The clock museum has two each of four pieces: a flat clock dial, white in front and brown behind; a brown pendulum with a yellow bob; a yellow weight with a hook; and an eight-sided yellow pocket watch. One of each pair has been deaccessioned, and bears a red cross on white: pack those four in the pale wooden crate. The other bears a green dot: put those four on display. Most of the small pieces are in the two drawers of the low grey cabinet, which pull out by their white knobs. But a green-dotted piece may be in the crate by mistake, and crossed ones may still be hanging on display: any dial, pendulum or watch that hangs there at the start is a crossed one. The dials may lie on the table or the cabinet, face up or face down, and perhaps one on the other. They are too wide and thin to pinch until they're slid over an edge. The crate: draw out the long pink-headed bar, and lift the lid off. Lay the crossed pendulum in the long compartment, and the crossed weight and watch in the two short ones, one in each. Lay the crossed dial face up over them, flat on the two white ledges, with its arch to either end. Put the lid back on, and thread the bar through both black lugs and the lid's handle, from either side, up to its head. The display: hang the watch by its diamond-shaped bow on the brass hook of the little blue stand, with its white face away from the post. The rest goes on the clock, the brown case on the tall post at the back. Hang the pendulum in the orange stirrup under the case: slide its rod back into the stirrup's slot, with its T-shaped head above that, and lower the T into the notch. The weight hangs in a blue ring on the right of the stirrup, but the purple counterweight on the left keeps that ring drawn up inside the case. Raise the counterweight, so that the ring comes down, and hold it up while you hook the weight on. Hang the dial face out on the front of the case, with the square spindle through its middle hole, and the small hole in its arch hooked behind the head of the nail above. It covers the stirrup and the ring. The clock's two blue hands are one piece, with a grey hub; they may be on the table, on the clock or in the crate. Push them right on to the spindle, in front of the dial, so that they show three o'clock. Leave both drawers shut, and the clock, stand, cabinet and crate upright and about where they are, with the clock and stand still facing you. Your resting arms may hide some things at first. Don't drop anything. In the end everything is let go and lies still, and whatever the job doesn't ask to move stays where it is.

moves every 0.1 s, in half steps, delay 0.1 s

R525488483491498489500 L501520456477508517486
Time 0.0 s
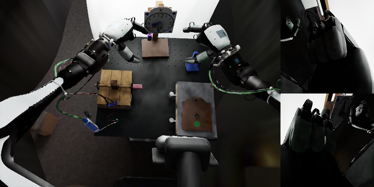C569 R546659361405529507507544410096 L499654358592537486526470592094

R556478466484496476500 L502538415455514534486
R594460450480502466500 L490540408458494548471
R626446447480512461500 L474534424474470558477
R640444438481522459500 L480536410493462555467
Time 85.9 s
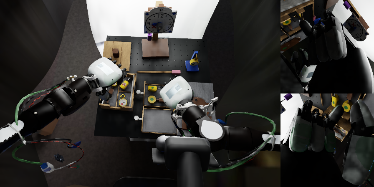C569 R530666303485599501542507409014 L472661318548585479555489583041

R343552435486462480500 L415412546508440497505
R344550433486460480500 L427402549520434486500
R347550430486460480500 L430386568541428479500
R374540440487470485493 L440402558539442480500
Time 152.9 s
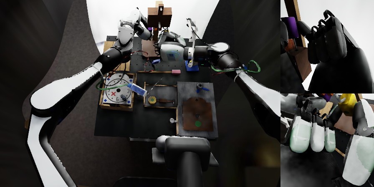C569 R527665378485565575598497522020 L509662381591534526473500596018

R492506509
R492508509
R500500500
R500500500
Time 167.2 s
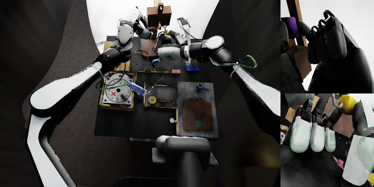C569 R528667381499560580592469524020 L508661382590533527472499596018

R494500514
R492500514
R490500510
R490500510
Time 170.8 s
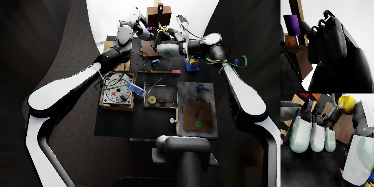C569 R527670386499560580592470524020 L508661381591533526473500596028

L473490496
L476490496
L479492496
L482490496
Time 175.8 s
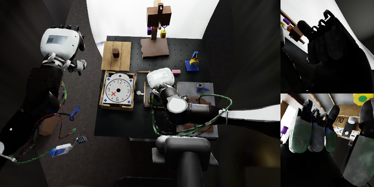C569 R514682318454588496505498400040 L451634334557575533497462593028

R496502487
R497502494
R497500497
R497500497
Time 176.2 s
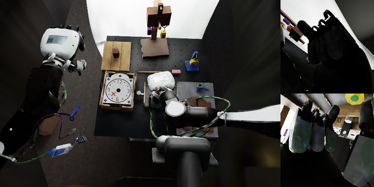C569 R513683315450587497499496400040 L451634334557575533497462593028

R497500497
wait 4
R499510499
R497520500
R499518499
R497518500499502499500
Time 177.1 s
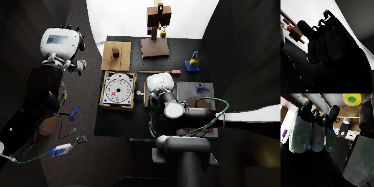C569 R513685315450586497499496400040 L451634334557575533497462593028

R496518501
R496520501
R496518499
R499514499500502500500
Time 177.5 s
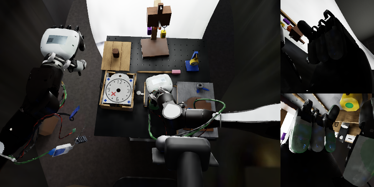C569 R512688315450587497498496400040 L451634334557575533497462593028

R497514500
R499516501
R499510501
R500504500500500500460
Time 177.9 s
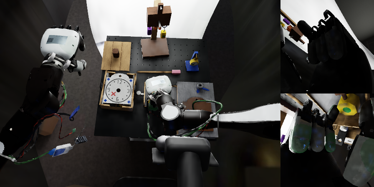C569 R512690315450586498497496400040 L451634334557575533497462593028

R500500500500500500460
R501500504501500499471
R504500504501502499473
R504500504500502500473
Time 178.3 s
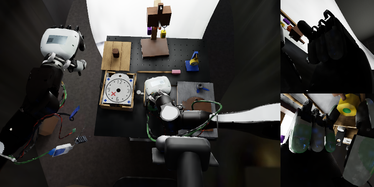C569 R511690314449586497498495400030 L451634334557575533497462593028

R504500504500502500473
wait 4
R500482503
R500462503501498499490
R500452517503484489490
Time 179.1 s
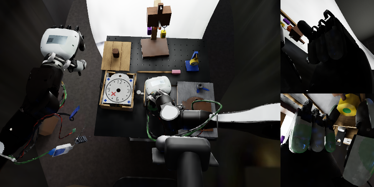C569 R512690314450587497497495400030 L451634334557575533497462593028

R497452528503468480490
R496464547505450472490
R499474561510438465490
R498482568512434465490
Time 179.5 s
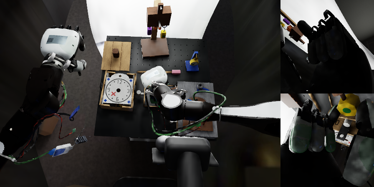C569 R513683321472595490524496403030 L451634334557575533497462593028

R496486566515432467490
R495488565522430472490
R495490562525430474490
R499492564531432477490
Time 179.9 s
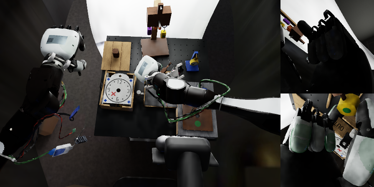C569 R514680335503600499567497425030 L451634334557575533497462593028

R506494565537436480490
R512494568549432493490
R515496568554428505490
R523500571561446487490
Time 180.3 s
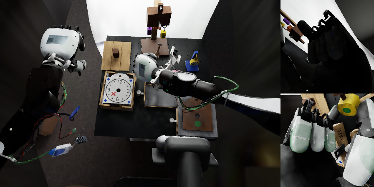C569 R513677349507594534595505468030 L451634334557575533497462593028

R527504572561474478490
R515508565552484481490
R493508558544480490490
R480506543525484497490
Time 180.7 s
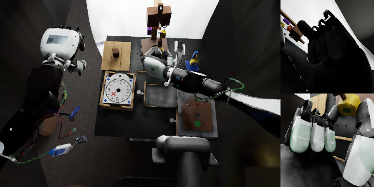C569 R520675365509570571599499489030 L451634334557575533497462593028

R479508530511492500490
R480504511504496501490
R479500499
R483498494
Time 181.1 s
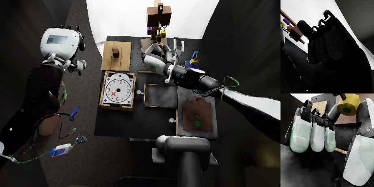C569 R519677371507563577600498493030 L451634334557575533497462593028

R486498494
R490498496
R491498494
R493498496
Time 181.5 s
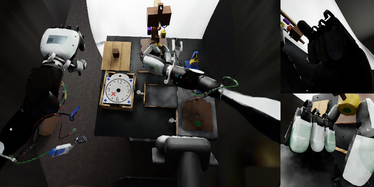C569 R518677371506563577600498494030 L451634334557575533497462593028

R496498499
hold
hold
R496500501499502504490
R494502503497504509490
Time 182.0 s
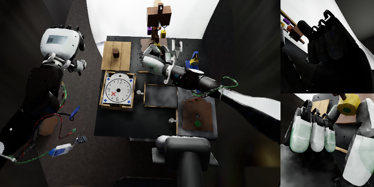C569 R518677370506563577600498494030 L451634334557575533497462593028

R493504501497502509490
R496506501499502507490
R499506501
R500506500
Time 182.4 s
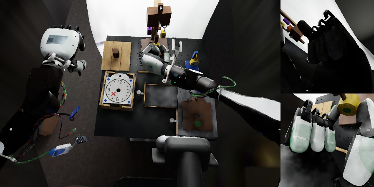C569 R516676371503564577600504492030 L451634334557575533497462593028

R500504500
hold
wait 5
R501502504
R500502508500500497490
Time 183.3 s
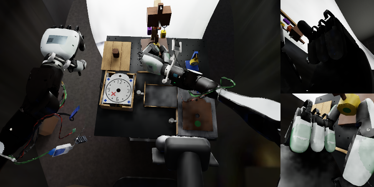C569 R516677371503564577600504492030 L451634334557575533497462593028

R501500513
R499500516
R499496513
R496496513
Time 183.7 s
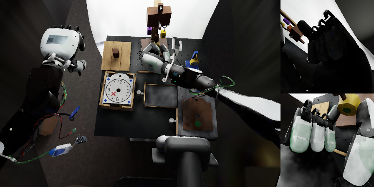C569 R517678373505565576600502492030 L451634334557575533497462593028

R493496513
R494496511
R494496511
R494498514
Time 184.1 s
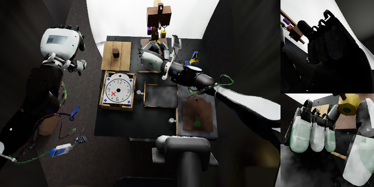C569 R517678375505565576600503492030 L451634334557575533497462593028

R494496511
R493498510
R494502509
R494508506
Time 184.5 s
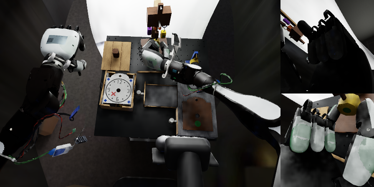C569 R517678377505564576600503492030 L451634334557575533497462593028

R493514501
R493512499
R494514497
R494514497
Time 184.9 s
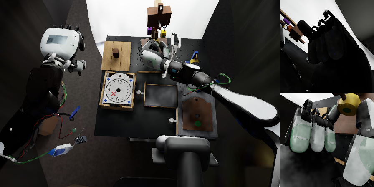C569 R517680378505564576600503491030 L451634334557575533497462593028

R494510497
R494510497
R496512496
R496510496
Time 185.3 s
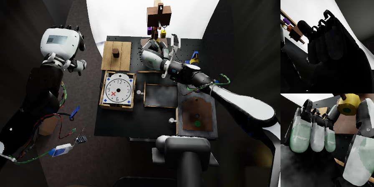C569 R516680378504563577600503492030 L451634334557575533497462593028

R494510494
R496510496
R496510496
R496510496
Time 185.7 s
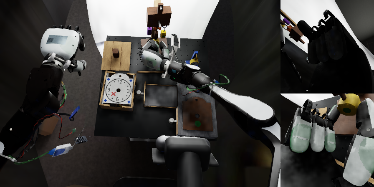C569 R516680379504563577600503492030 L451634334557575533497462593028

R500500500500500500490
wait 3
R500500500500500500519
R500500500500500500519
R500500500500500500515
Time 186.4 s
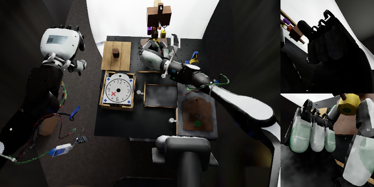C569 R516681379504563577600503492032 L451634334557575533497462593028

R499496501500500500509
R501494504501500501507
R504494504503500500506
R503496503501500499505
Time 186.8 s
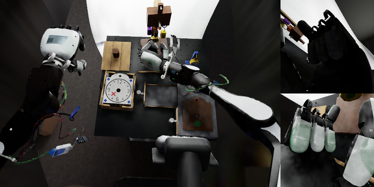C569 R516682378504564577600503492038 L451634334557575533497462593028

R501496501500500500505
R501486487
R500474472
R497470458486506506500
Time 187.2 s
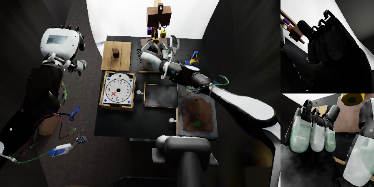C569 R515680376504563577600503492039 L451634334557575533497462593028

R498468451475512511500
R497474452458522517496
R494484452444528523500
R491480458442528533493
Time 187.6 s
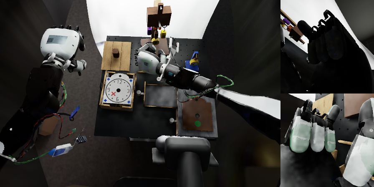C569 R512678366504581559598510480039 L451634334557575533497462593028

R487474465449524543494
R488482463445540527490
R490494456436554507492
R477496446434552508490
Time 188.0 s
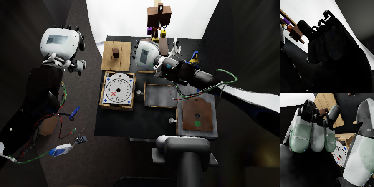C569 R511677358493598519585516450032 L451634334557575533497462593028

R463486452446546512493
R460490449448550519491
R466494455451552519493
R473496459452554514490
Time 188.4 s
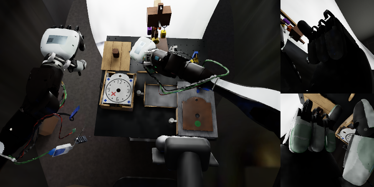C569 R506676347482597482560497420021 L451634334557575533497462593028

R477498458452558514493
R476496459456560513492
R476498459458560512495
R477500458460560509495
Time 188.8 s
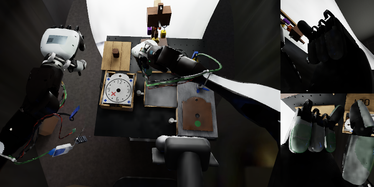C569 R503676339458583464524472407011 L451634334557575533497462593028

R479500456462560507500
R484500465472546503494
R489500475482532502500
R494500489492514500500
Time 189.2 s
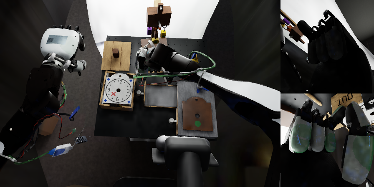C569 R499676332439572465492451413000 L451634334557575533497462593028

R499500496
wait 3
R500512500
R501524501
R501538501
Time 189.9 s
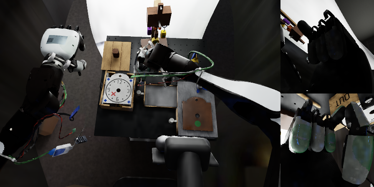C569 R499677331438571466489449415000 L451634334557575533497462593028

R503550500
R503550497
R504548499
R523534497
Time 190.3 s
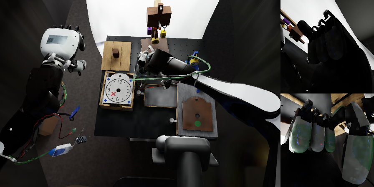C569 R499685331438571466488449415000 L451634334557575533497462593028

R540524497
R565512497
R586506501
R585506502
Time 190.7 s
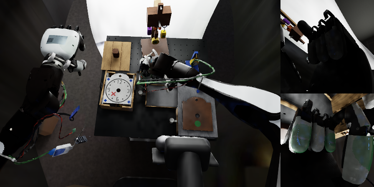C569 R503688330437570465491449415000 L451634334557575533497462593029

R591506502499506496500
R592506501
R586506501
R582506502
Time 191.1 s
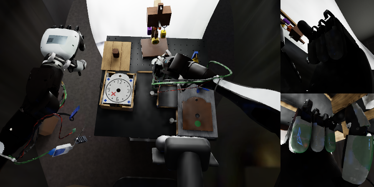C569 R516688330438570465491448415000 L451634334557575533497462593029

R574506502
R566506501
R558506501
R550504501
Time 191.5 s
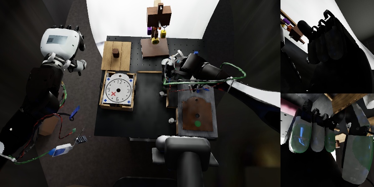C569 R525688329437570465490448415000 L451634334557575533497462593029

R544504501
R538504501
R533504501
R530504501
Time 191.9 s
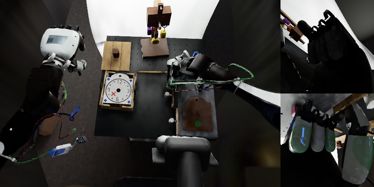C569 R530688329437570465490448415000 L451634334557575533497462593029

R530504501
R530504501
R525504500
R520504500
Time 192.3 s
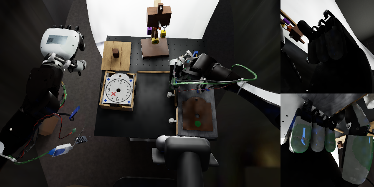C569 R533688329437570465490448415000 L451634334557575533497462593029

R516504501
R513504501
R513504501
R510504501
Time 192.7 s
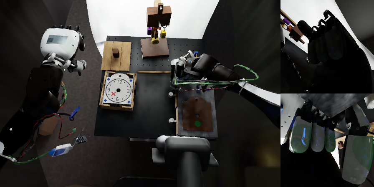C569 R534688329437570465489448415000 L451634334557575533497462593029

R507504501
R506502500
R504502501
R504502501
R504502501
R503502500
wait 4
R494486500
R484470502
R483448486507498493514
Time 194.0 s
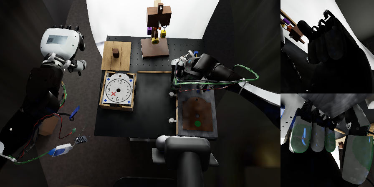C569 R535688329438571465488448415000 L451634334557575533497462593029

R483434472515494490508
R486436446527486484512
R490444428532482481511
R497462407537478474521
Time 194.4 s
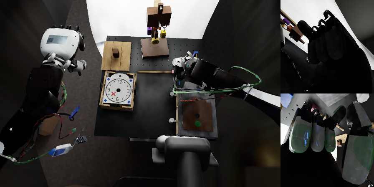C569 R536679324450583474485463409004 L451634334557575533497462593029

R501476394541478470518
R502500393538476470524
R501522391534476471519
R495530419517482483515
